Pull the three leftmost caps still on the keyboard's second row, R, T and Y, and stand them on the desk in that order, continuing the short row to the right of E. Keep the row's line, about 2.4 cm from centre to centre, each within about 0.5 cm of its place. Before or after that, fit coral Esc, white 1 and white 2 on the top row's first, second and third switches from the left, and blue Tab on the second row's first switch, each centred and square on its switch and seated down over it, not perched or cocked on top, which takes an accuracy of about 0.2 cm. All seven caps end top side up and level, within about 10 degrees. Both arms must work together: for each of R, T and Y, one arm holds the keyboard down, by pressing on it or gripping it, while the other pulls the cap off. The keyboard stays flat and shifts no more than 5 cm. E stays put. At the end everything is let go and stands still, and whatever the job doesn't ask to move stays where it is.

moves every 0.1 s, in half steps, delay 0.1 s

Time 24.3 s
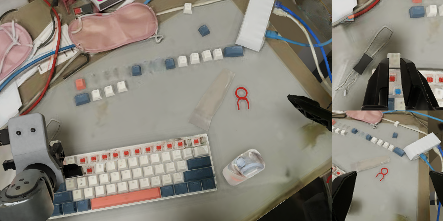C574 R552638305444559558574505567082e579632246 L454669284496581559598493516012e445643222

L492500493
L494500498
L494502498
L494500498
L495500496
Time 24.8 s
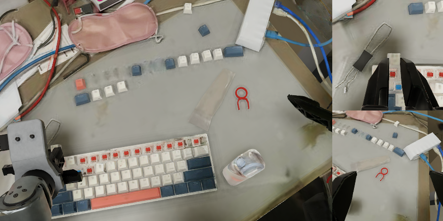C574 R552638305444559558574505567082e579632246 L453669283495580560598494516012e445644220

L495502496
L497502497
hold
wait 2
L502502494
L504502489
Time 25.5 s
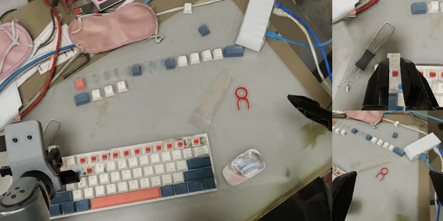C574 R552638305444559558574505567082e579632246 L453669282495580559598494517012e445644219

L509504482
L512506479
L511506483
L507504492
L503506497
